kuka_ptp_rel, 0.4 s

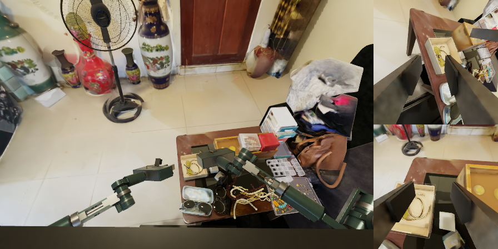R joints -74 78 39 -84 -5 48 43, 551 -94 125, 66 24 -71, 28 -96 -6, 53. L joints -81 -79 143 -96 13 34 -58, 470 91 117, 53 -53 -66, -21 -84 50, 32. Torso joints 16. Base. Camera 108 0 913, 62 1 -79, 1 -100 0

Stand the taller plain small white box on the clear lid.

R: PTP_REL {A1 -2.98, A2 12.31, A3 19.65, A4 3.73, A5 -2.30, A6 17.22, A7 -22.17}
R: GRIP(52.1)
